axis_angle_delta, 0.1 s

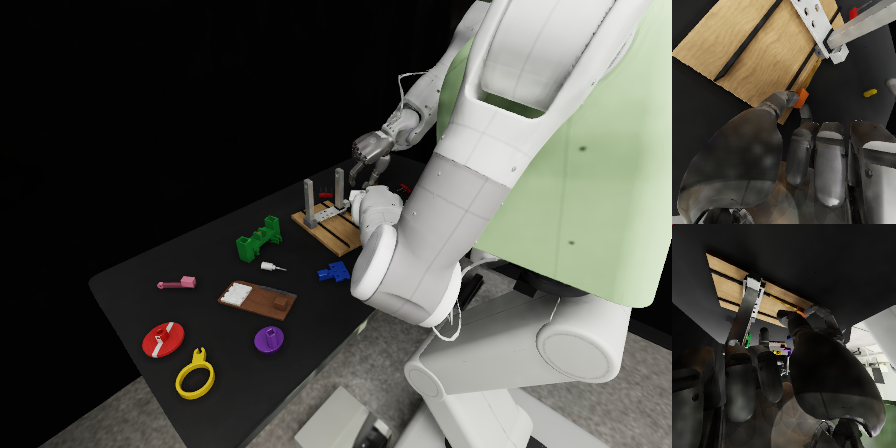R 426 -79 119, 21 29 -93, -49 -79 -36, 27, tips -45 -78 197, -43 -112 197, -24 -79 96, -4 -83 91, 16 -88 80. L 355 -25 40, 81 -16 -56, -19 -98 0, 12, tips -40 84 193, -41 103 193, -25 76 99, -5 79 94, 14 82 85. Camera -67 610 564, 53 -62 -57, -76 -65 0

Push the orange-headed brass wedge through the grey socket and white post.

right position: -0.1 0.0 -0.2; rotation: -0.12 0.90 -0.41 0.6; gripper: 3.0; thumb: 0.0 0.0 0.0; index: 0.0 0.0 0.0
left rotation: 0.77 0.64 -0.05 0.1; gripper: 0.0; thumb: 0.0 0.0 0.0; index: 0.0 0.0 0.0
